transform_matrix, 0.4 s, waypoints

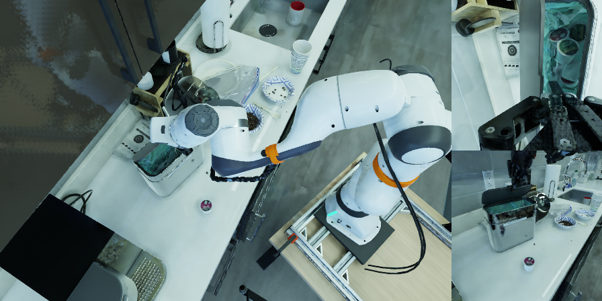R 504 414 290, 50 6 -87, -86 -12 -50, 0. Camera 49 576 1105, 35 -30 -89, -65 -76 0
matrix: 0.131 -0.859 0.496 0.504 -0.991 -0.119 0.056 0.414 0.011 -0.499 -0.867 0.290; gripper: 0.000

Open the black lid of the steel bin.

matrix: 0.133 -0.750 0.648 0.574 -0.991 -0.099 0.089 0.420 -0.002 -0.654 -0.756 0.320
